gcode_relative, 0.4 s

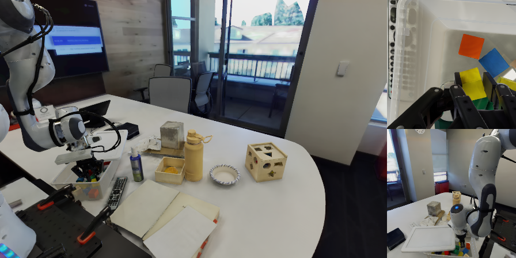R 353 203 55, -4 -23 -97, -62 77 -16, 33. Camera -8 -532 643, 78 45 -44, 49 -87 -1

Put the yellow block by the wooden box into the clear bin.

G91 G1 X-3.0 Y-4.5 Z-5.8 A0.0 B0.0 C-0.1 S7.6
